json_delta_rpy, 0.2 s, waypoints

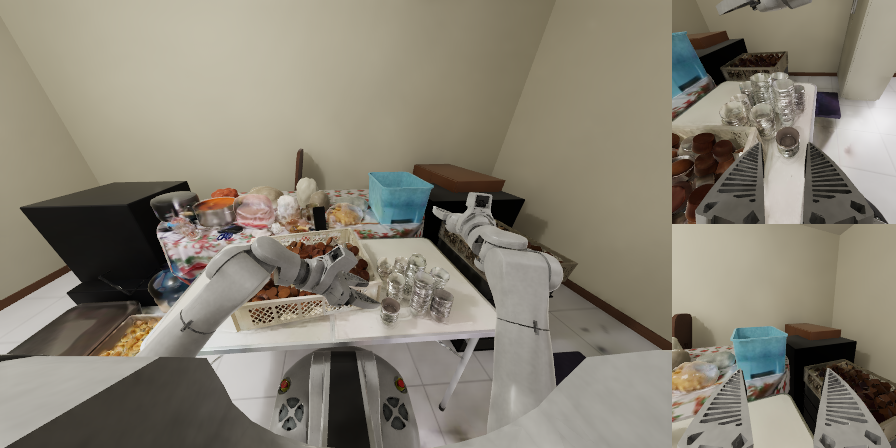R 390 -410 326, 95 -29 -14, -29 -96 0, 119. L 157 -76 162, 29 -73 -61, -95 -30 -10, 64. Base. Camera -244 24 601, 89 0 -46, 0 -100 -1

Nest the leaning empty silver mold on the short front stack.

{"right": {"position": {"x": 0.0, "y": -0.1, "z": 0.0}, "rotation": {"roll": -0.1, "pitch": 0.0, "yaw": -0.1}}, "left": {"position": {"x": -4.9, "y": 7.0, "z": 0.8}, "rotation": {"roll": 0.3, "pitch": 0.1, "yaw": 0.0}}}
